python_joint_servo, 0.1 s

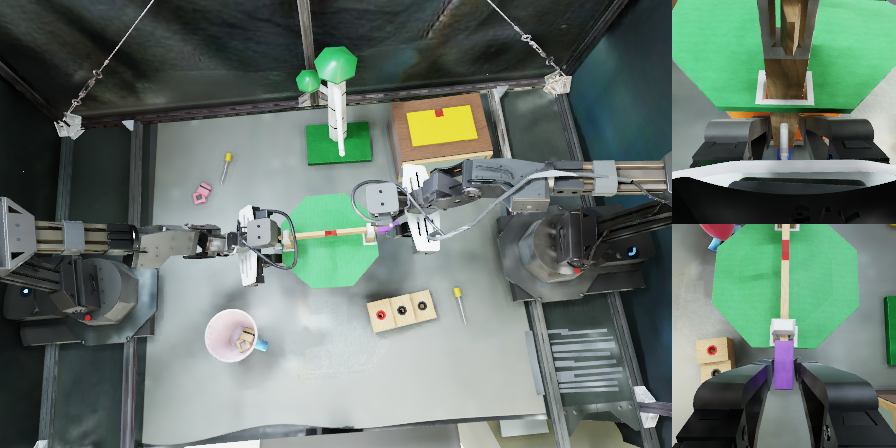R joints -12 -18 32 8 48 -15, 45 -119 196, -2 48 -88, 100 2 -1, 15. L joints 10 -4 52 -143 12 149, 46 71 97, -1 -79 -61, -100 0 1, 20. Camera -184 -12 1019, 28 -1 -96, -9 -100 -1
right.servo_j([-0.203, -0.322, 0.554, 0.137, 0.840, -0.263])
right.gripper.move(0.015)
left.servo_j([0.172, -0.061, 0.915, -2.498, 0.208, 2.607])
left.gripper.move(0.020)

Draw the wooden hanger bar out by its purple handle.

right.gripper.move(0.000)
left.servo_j([0.171, -0.061, 0.915, -2.507, 0.208, 2.615])
left.gripper.move(0.000)
